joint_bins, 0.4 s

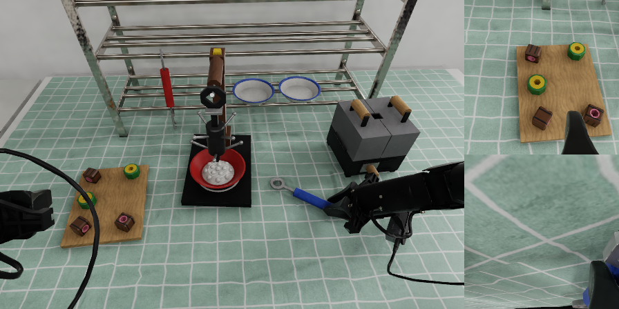R joints 1 105 -40 82 32 52, 331 -185 16, 36 53 -77, -83 56 0, 20. L joints -1 36 -32 -1 35 -1, 228 290 215, 79 -1 -61, -1 -100 0, 34. Camera 0 29 528, 69 -2 -72, -3 -100 -1

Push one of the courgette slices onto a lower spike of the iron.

128 117 124 106 131 155 0 128 128 128 128 128 128 90
